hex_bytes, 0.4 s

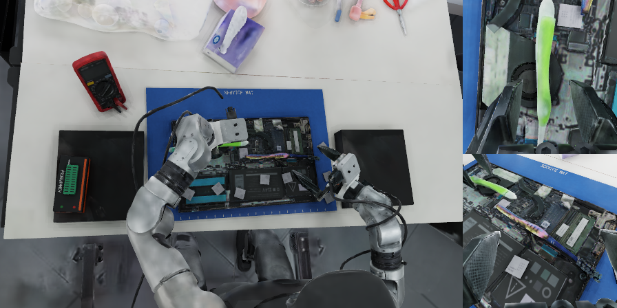R 334 767 154, -63 45 63, 73 8 68, 86. L 124 813 193, 41 91 6, 19 -2 -98, 42. Camera 858, 19 96 20, 98 -19 0

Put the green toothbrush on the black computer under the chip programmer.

8008008008008008000007D77FD8597EC806813929
